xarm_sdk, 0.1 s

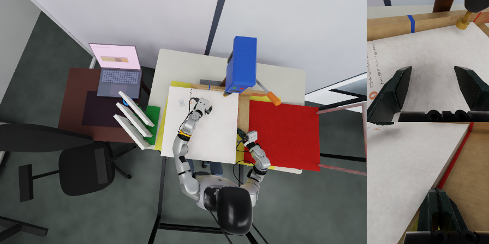R 329 -133 109, 75 49 -45, 50 -86 -10, 0. L 458 83 140, 71 -44 -54, -42 -89 18, 61. Camera 234 196 884, 13 2 -99, 12 -99 0
right.set_servo_cartesian([329.0, -133.3, 109.3, -167.9, -62.8, 19.4])
right.set_gripper_position(0)
left.set_servo_cartesian([457.7, 82.8, 140.4, 161.8, -55.1, -10.0])
left.set_gripper_position(648)

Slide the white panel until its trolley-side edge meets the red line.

right.set_servo_cartesian([324.9, -122.5, 110.1, -163.5, -63.2, 17.9])
left.set_servo_cartesian([458.9, 79.8, 145.5, 162.2, -56.0, -10.5])
left.set_gripper_position(641)
